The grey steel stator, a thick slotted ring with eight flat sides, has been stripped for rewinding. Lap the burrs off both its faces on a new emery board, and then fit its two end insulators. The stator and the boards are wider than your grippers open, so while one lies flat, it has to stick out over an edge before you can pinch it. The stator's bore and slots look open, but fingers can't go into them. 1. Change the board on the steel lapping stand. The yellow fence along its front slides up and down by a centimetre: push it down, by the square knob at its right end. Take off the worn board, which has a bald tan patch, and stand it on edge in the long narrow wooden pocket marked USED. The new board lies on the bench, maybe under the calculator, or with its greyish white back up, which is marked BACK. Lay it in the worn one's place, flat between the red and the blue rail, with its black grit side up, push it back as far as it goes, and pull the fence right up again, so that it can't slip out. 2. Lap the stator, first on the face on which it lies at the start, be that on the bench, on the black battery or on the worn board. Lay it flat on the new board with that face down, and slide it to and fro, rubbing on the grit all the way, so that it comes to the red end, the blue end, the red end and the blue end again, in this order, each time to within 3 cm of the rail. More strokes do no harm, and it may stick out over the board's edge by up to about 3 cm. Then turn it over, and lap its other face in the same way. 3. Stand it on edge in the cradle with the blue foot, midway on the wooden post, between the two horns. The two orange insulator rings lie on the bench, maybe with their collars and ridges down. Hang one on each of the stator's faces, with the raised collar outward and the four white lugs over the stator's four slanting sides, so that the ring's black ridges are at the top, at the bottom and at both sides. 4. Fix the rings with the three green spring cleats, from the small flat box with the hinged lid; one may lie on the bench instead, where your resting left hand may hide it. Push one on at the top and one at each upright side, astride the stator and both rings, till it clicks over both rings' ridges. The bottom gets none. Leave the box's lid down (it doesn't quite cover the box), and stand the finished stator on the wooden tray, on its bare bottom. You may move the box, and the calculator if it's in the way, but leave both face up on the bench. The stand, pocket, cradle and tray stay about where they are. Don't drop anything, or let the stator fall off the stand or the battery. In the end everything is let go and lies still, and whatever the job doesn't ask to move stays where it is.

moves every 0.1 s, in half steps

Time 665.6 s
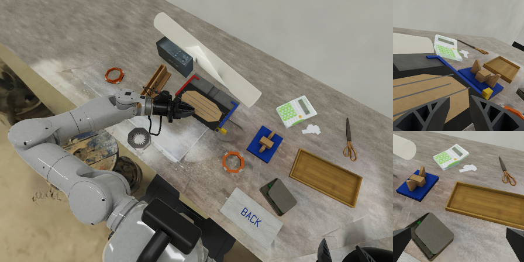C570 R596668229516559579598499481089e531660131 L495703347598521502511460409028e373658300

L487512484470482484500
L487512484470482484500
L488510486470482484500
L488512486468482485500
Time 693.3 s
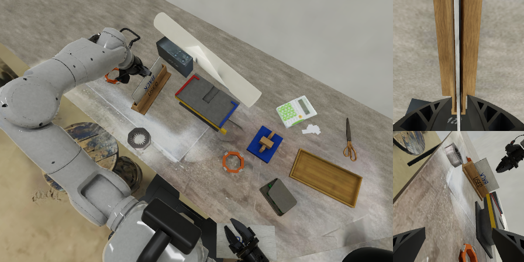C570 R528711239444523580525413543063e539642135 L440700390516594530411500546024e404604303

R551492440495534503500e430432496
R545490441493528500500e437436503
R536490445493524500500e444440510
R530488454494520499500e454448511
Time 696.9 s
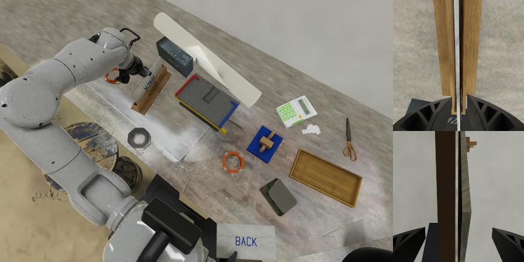C570 R535738213560500580500400500063e479664142 L440700390516594530411500546024e404604303

R502496511
hold
hold
hold
R501500502500500500460
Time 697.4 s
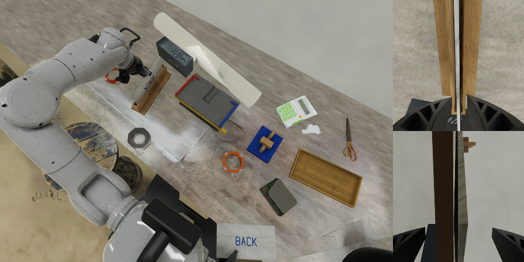C570 R535738214560500580500400500056e478664142 L440700390516594530411500546024e404604303

R500500500500500500460
R500500500500500500460
R500500500500500500470
R500500500500500500483
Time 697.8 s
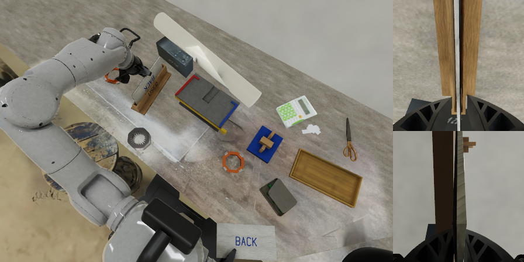C570 R535738214560500580500400500005e478663142 L440700390516594530411500546024e404604303

hold
hold
R500470500
R500440500
R502424499
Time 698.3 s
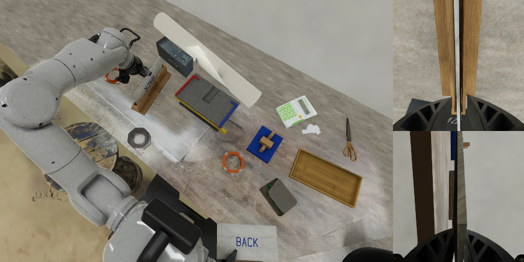C570 R535730214560500580500400500005e478657142 L440700390516594530411500546024e404604303

R502424499
R503454501
R503484501
hold
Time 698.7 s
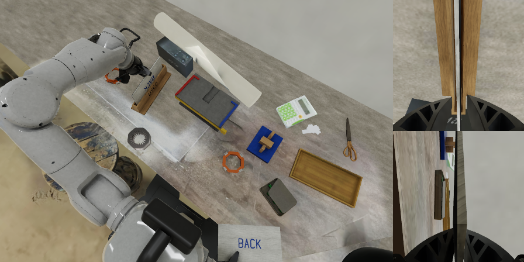C570 R536723214560500580500400500005e478649142 L440700390516594530411500546024e404604303

hold
R503498498e502498499
R509498496501498502496e512498492
R520494494503494505496e529496483
R532490493506490506496e547494474
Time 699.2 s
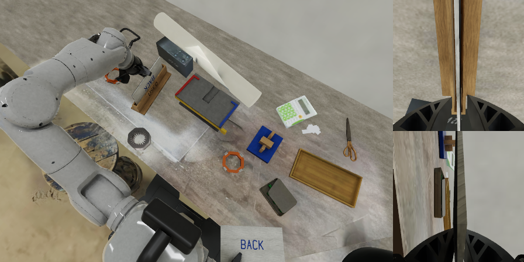C570 R539723213559500581502400498005e482648140 L440700390516594530411500546024e404604303

R541488497507486507496e563494468
R550484503508484509496e576494467
R555478511511480509496e591492467
R559472524515478512496e604494469
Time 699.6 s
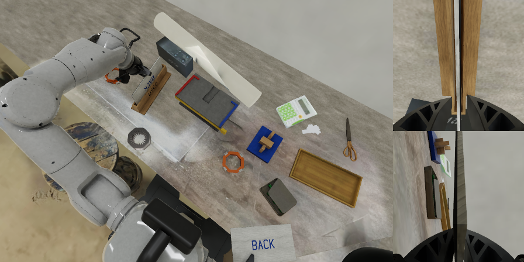C570 R548720213552499586509401493005e495648134 L440700390516594530411500546024e404604303

R561468539517474515496e616496476
R559462557518470517496e626498484
R552454576522468519496e634500496
R542448592525466524496e637506508
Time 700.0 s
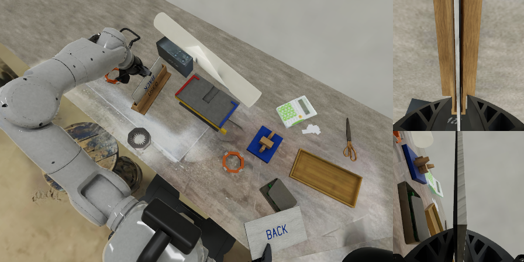C570 R562711225534491594528406481005e523647131 L440700390516594530411500546024e404604303

R528444604527464526496e639510521
R511440615529462529496e639514536
R494436621531460532496e635520548
R477430625530458535496e628522559
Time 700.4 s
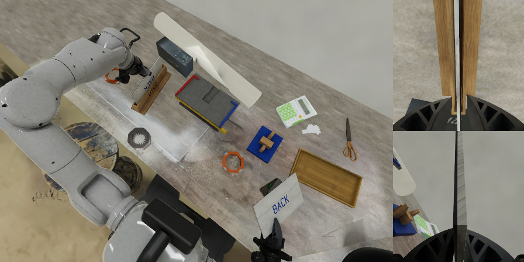C570 R565699248514477596554420473005e550651138 L440700390516594530411500546024e404604303

R463428622529458536496e618524570
R449426615528458539496e607526578
R438426606525458541496e593528583
R430426594524460539496e581530586
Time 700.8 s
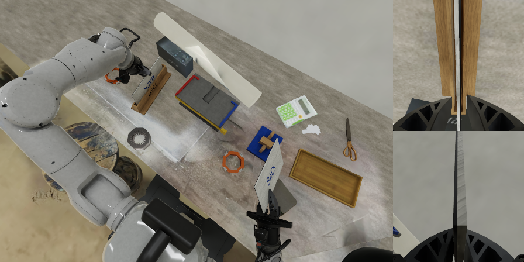C570 R556685270497460592581445479005e570656153 L440700390516594530411500546024e404604303

R429426581523462538496e568530585
R431430567520464537496e556530581
R435438555516468535496e544528574
R444446542513472530496e534524566
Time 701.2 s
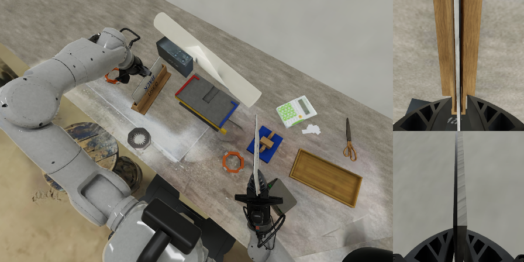C570 R545673282490449585594468492005e580661167 L440700390516594530411500546024e404604303

R453456531511478524496e525518556
R466466520509484518496e518516541
R477480513505490511496e509510525
R489492505502496503496e504504509
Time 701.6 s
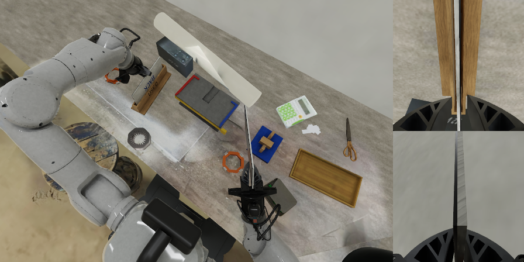C570 R538667287487442581598481502005e584664176 L440700390516594530411500546024e404604303

R496496501
hold
hold
hold
R498500501499498503496e501502502
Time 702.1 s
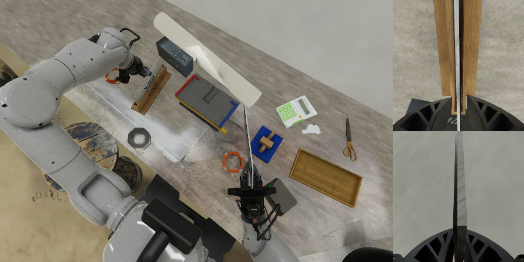C570 R538666287487442580598481502005e584664176 L440700390516594530411500546024e404604303

R497508509496496505496e504506509
R493516519493494512496e506512520
R490526528491494515496e509518532
R484534537487492520496e509526539
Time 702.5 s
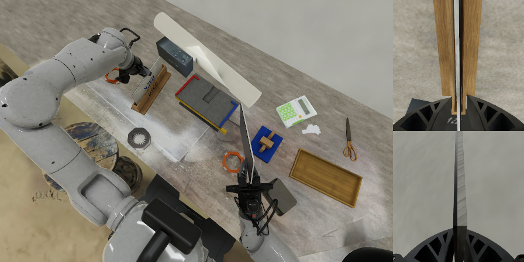C570 R537669290489445583599488506005e585666179 L440700390516594530411500546024e404604303

R479540545484488527496e506532546
R474544548483486533496e505538552
R466548551483486535496e501546557
R459550554482486541496e495554561
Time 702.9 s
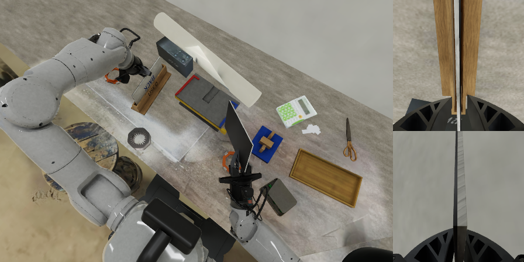C570 R531680301494456589597517515005e585675191 L440700390516594530411500546024e404604303

R453552555482486545496e489562563
R445550555481486548496e480568561
R440550554479486552496e471570558
R435546550481488555496e463574556
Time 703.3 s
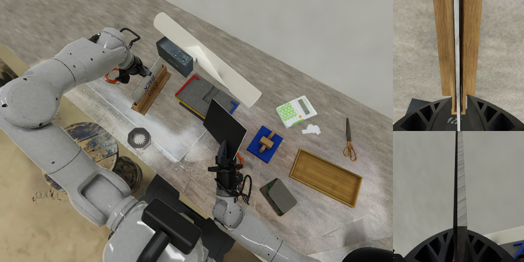C570 R521691312499469595583553518005e581688202 L440700390516594530411500546024e404604303

R433542547483490557496e455576551
R430540544482490560496e447574547
R431534541482492560496e443570540
R433530537483494557496e437566535
